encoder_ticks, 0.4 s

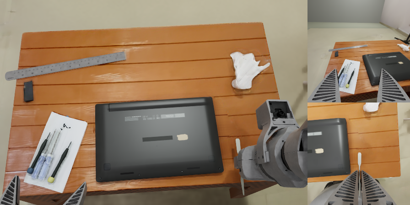R joints 56 -30 -127 -102 173 -15 -56, 476 -80 55, 9 -1 -100, -7 -100 0, 6. L joints 92 26 -35 -149 -46 55 -3, 450 318 136, 83 -16 -53, -16 -99 5, 118. Camera 397 142 675, 36 -5 -93, -7 -100 3
2682,1704,604,884,4014,1879,1406,6,3098,2338,1645,353,1524,2671,2016,118

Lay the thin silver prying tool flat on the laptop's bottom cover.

2684,1705,606,886,4015,1874,1405,4,3098,2338,1645,353,1524,2671,2016,120
